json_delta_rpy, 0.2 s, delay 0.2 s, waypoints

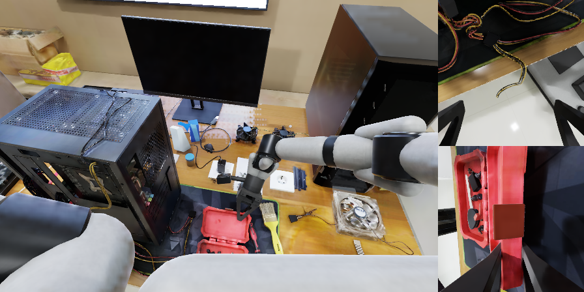R 374 -7 53, -59 34 -73, 75 -11 -65, 18. L 183 398 91, 42 -29 -86, -57 -82 0, 89. Base. Camera 64 57 678, 70 0 -72, 1 -100 0

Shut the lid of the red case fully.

{"right": {"position": {"x": -5.3, "y": 6.3, "z": 7.7}, "rotation": {"roll": -0.2, "pitch": -6.9, "yaw": 0.5}, "grip": 0.14}, "left": {"position": {"x": -0.3, "y": -0.3, "z": 0.3}, "rotation": {"roll": 0.3, "pitch": 0.2, "yaw": -0.1}, "grip": 1.00}}
